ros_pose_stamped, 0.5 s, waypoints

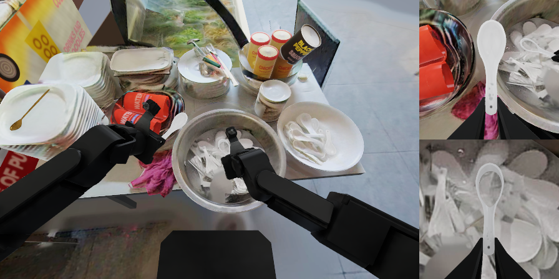R 458 -46 70, 39 14 -91, 33 -94 0, 14. L 477 168 188, 50 -35 -79, -58 -82 0, 14. Base. Camera 220 28 638, 50 0 -87, 0 -100 -1
right_pose: {position: {x: 0.4584, y: -0.0464, z: 0.0704}, orientation: {x: -0.963, y: -0.165, z: -0.208, w: 0.037}}
right_gripper: {position: 0.0140}
left_pose: {position: {x: 0.4771, y: 0.1680, z: 0.1882}, orientation: {x: 0.902, y: -0.286, z: 0.309, w: 0.098}}
left_gripper: {position: 0.0139}
base: {forward: 0.0000, left: 0.0000, turn_left: 0.000}

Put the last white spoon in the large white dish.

right_pose: {position: {x: 0.4595, y: -0.0422, z: 0.1166}, orientation: {x: -0.962, y: -0.165, z: -0.215, w: 0.038}}
right_gripper: {position: 0.0000}
left_pose: {position: {x: 0.5035, y: 0.1389, z: 0.2100}, orientation: {x: 0.879, y: -0.355, z: 0.296, w: 0.112}}
left_gripper: {position: 0.0000}
base: {forward: 0.0000, left: 0.0000, turn_left: 0.001}
